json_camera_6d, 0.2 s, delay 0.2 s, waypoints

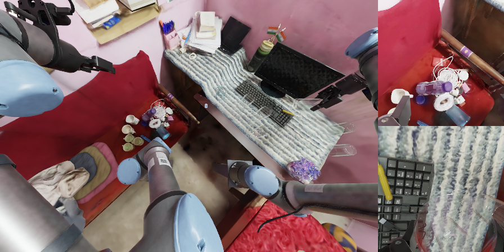R 669 -109 576, -25 51 82, -57 61 -55, 74. L -328 -210 402, 2 -22 98, 100 5 -1, 87. Camera 754, -2 -30 -95
{"right": {"position": [0.669, -0.109, 0.576], "rotation": [0.779, 0.612, -0.137, -0.574, 0.608, -0.549], "gripper": 0.074}, "left": {"position": [-0.328, -0.210, 0.402], "rotation": [0.047, -0.975, -0.217, 0.999, 0.050, -0.010], "gripper": 0.087}}

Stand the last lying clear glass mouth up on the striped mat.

{"right": {"position": [0.616, -0.050, 0.638], "rotation": [0.817, 0.287, -0.501, -0.550, 0.649, -0.525], "gripper": 0.033}, "left": {"position": [-0.328, -0.210, 0.402], "rotation": [0.047, -0.975, -0.217, 0.999, 0.050, -0.010], "gripper": 0.088}}
